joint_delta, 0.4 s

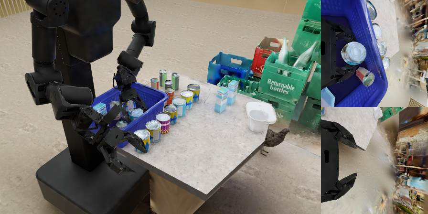R joints 7 -7 -18 -117 11 46 41, 491 -331 202, 80 22 -56, 26 -97 0, 95. L joints 7 39 -68 -114 36 17 48, 193 9 43, 62 -29 -73, -43 -90 0, 72. Camera 873 -823 865, -45 69 -57, 84 55 0

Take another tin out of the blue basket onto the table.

L528565481388428452538459
